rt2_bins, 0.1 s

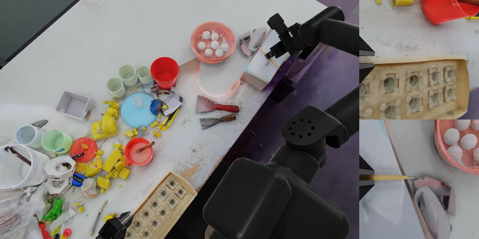R 227 -668 150, 27 -7 -96, -26 -97 0, 8. L 276 269 86, -5 -64 -77, -100 7 0, 10. Camera 185 52 1071, 18 -23 -96, -78 -62 0

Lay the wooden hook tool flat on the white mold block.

0 128 128 126 128 128 128 255 128 128 128 128 128 128 255
